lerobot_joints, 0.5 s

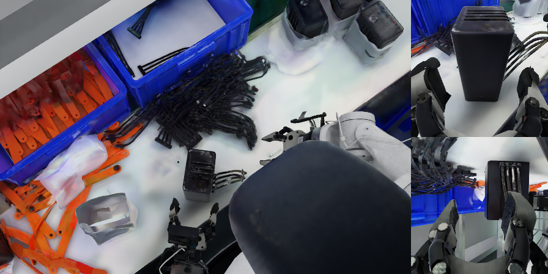R joints -118 -58 100 -128 120 39 -42, 295 -192 106, 47 57 -67, -79 62 -3, 58. L joints 59 -48 6 -99 44 32 42, 296 23 102, 73 -68 -1, -68 -73 0, 88. Camera 132 112 1298, 23 -17 -96, -59 -81 0
{"right_j1.pos": -118.0, "right_j2.pos": -57.7, "right_j3.pos": 100.3, "right_j4.pos": -128.1, "right_j5.pos": 119.6, "right_j6.pos": 38.5, "right_j7.pos": -42.2, "right_grip.pos": 49, "left_j1.pos": 59.4, "left_j2.pos": -47.6, "left_j3.pos": 6.4, "left_j4.pos": -98.5, "left_j5.pos": 43.8, "left_j6.pos": 32.0, "left_j7.pos": 41.9, "left_grip.pos": 74}

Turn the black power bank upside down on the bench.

{"right_j1.pos": -118.0, "right_j2.pos": -57.7, "right_j3.pos": 100.3, "right_j4.pos": -128.1, "right_j5.pos": 119.6, "right_j6.pos": 38.5, "right_j7.pos": -42.2, "right_grip.pos": 50, "left_j1.pos": 60.2, "left_j2.pos": -40.3, "left_j3.pos": 6.6, "left_j4.pos": -108.3, "left_j5.pos": 46.3, "left_j6.pos": 33.8, "left_j7.pos": 40.4, "left_grip.pos": 75}
